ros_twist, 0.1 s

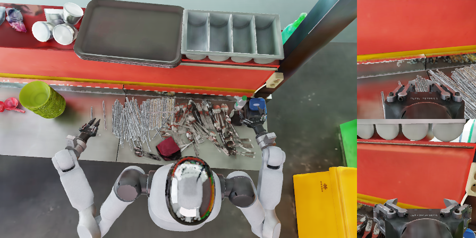R 425 -339 280, 93 26 -25, 28 -96 3, 102. L 333 520 198, 86 -17 -49, -19 -98 1, 26. Camera 15 37 1315, 30 1 -95, 5 -100 1

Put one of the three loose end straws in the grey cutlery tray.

right_twist: {linear: {x: 0.000, y: 0.000, z: 0.000}, angular: {x: 0.00, y: 0.00, z: 0.00}}
right_gripper: {position: 0.102}
left_twist: {linear: {x: 0.023, y: 0.041, z: -0.042}, angular: {x: 0.03, y: 0.14, z: 0.16}}
left_gripper: {position: 0.025}
